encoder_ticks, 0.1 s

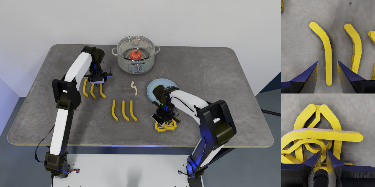R joints 27 94 59 -52 4 -106, 259 -184 32, 2 -3 -100, 71 70 -1, 8. L joints -14 145 142 -89 0 162, 466 187 54, -8 -1 -100, -8 100 0, 27. Camera -151 -42 852, 57 -1 -82, 0 -100 2
2353,3112,2716,1451,2091,844,8,1893,3699,3660,1039,2052,3888,27

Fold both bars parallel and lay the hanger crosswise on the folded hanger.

2352,3114,2716,1446,2081,843,18,1892,3706,3660,1027,2051,3889,26
